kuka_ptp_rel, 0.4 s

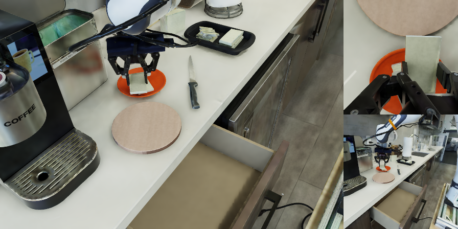R joints 21 25 -14 -105 8 131 48, 641 102 263, 1 1 -100, 70 71 2, 46. Camera 108 590 790, 47 -56 -68, -79 -61 -5

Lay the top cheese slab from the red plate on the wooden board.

PTP_REL {A1 7.98, A2 -4.62, A3 -2.65, A4 -7.58, A5 -0.74, A6 2.56, A7 28.97}
GRIP(6.0)
